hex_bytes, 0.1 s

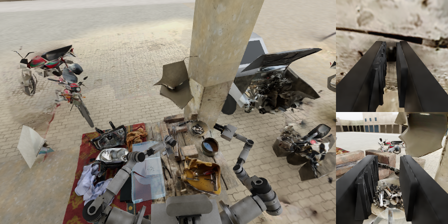R 427 1011 799, -79 5 61, 61 0 79, 22. L 3 1202 608, 8 100 1, -33 2 94, 10. Camera 1206, -1 72 70, 100 1 0

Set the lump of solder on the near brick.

800800800800800800AF57FB7F27A5804803809EC3
